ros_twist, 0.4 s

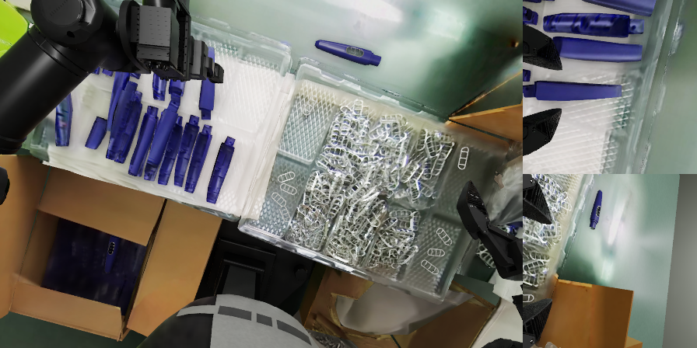R 380 -345 220, 79 20 -58, 26 -96 2, 92. L 432 224 69, 3 0 -100, 19 -98 1, 50. Camera 313 50 700, -7 -2 -100, 27 -96 0

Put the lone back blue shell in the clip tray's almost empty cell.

right_twist: {linear: {x: 0.000, y: 0.000, z: 0.000}, angular: {x: 0.00, y: 0.00, z: 0.00}}
right_gripper: {position: 0.092}
left_twist: {linear: {x: 0.003, y: -0.003, z: -0.019}, angular: {x: 0.01, y: 0.06, z: 0.02}}
left_gripper: {position: 0.050}
